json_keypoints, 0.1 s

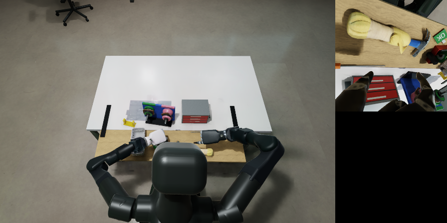R 413 -161 128, 33 36 -87, -36 90 24, 76, tips 8 77 177, 7 168 187, -5 90 119, -23 94 124, -42 95 121. L 432 95 81, 40 5 -91, 33 -94 10, 40, tips -14 106 165, -14 169 173, 1 110 113, 22 112 112, 38 116 113. Camera -89 12 1257, 53 4 -85, 4 -100 -1
{"right": {"points": [373.3, -204.2, 232.4, 430.0, -204.2, 116.3, 395.2, -117.8, 138.9], "thumb": [7.8, 76.7, 176.7], "index": [7.4, 168.2, 187.2], "middle": [-4.5, 90.0, 119.5], "ring": [-23.4, 94.1, 124.4], "little": [-42.0, 95.4, 121.2]}, "left": {"points": [383.3, 89.8, 190.7, 441.5, 67.4, 84.0, 421.6, 123.3, 78.1], "thumb": [-14.0, 106.0, 165.2], "index": [-13.8, 169.4, 173.0], "middle": [1.0, 109.8, 112.6], "ring": [21.6, 111.8, 112.4], "little": [37.8, 115.5, 112.8]}}

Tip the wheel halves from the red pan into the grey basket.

{"right": {"points": [389.5, -210.4, 239.6, 435.8, -211.7, 120.7, 416.5, -130.6, 143.8], "thumb": [7.8, 76.9, 176.7], "index": [7.5, 165.0, 188.0], "little": [-41.9, 95.4, 121.0]}, "left": {"points": [382.7, 59.7, 179.2, 447.0, 40.1, 75.7, 433.5, 95.6, 72.7], "thumb": [-14.0, 106.4, 165.1], "index": [-13.8, 168.7, 173.0], "little": [37.8, 115.5, 112.7]}}
